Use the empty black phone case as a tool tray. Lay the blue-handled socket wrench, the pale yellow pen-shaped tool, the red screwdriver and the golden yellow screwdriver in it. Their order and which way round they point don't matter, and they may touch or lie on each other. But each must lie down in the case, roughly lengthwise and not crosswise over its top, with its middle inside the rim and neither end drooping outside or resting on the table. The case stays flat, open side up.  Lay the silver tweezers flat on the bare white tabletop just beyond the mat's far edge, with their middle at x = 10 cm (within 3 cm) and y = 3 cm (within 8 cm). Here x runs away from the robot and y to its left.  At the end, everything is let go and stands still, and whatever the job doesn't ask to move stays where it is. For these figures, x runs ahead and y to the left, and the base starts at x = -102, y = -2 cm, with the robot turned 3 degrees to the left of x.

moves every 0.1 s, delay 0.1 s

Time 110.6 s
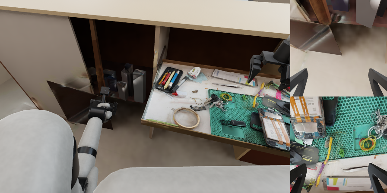C545 R599580340500600500408500539089e606505264 L443656384487565575598520500089e455605266

done
